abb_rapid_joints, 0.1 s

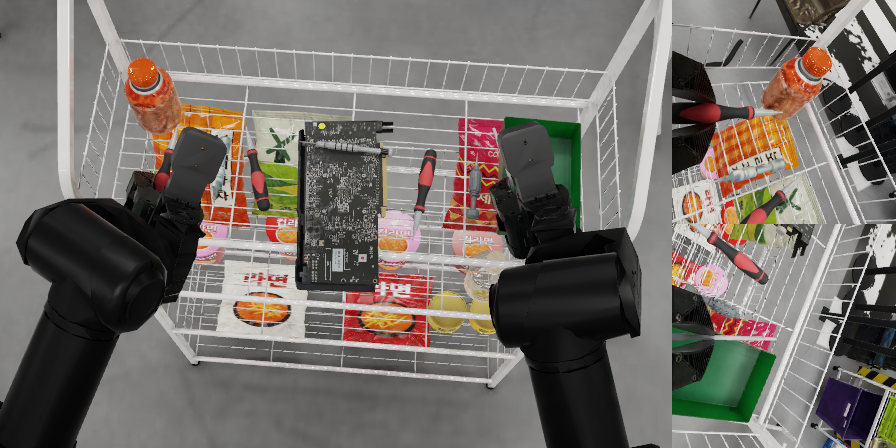R joints -20 -7 18 -107 17 84 20, 582 -177 94, 65 6 -76, 31 -93 19, 5. L joints -20 22 -16 -111 41 89 42, 544 272 93, 63 26 -73, -13 -90 -43, 17. Camera 138 14 1090, 35 3 -94, 8 -100 0
T_ROB_R: MoveAbsJ [-20.0,-6.6,18.0,-106.7,17.2,83.6,20.1], vmax, fine, tool0;
T_ROB_R: g_MoveTo 4.7;
T_ROB_L: MoveAbsJ [-19.7,21.8,-16.1,-111.0,41.2,89.3,41.6], vmax, fine, tool0;
T_ROB_L: g_MoveTo 17.1;

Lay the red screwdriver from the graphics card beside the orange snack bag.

T_ROB_R: MoveAbsJ [-20.2,-0.2,13.2,-104.0,19.3,84.6,12.6], vmax, fine, tool0;
T_ROB_R: g_MoveTo 0.0;
T_ROB_L: MoveAbsJ [-18.0,17.4,-12.5,-108.7,40.1,88.3,50.1], vmax, fine, tool0;
T_ROB_L: g_MoveTo 0.0;
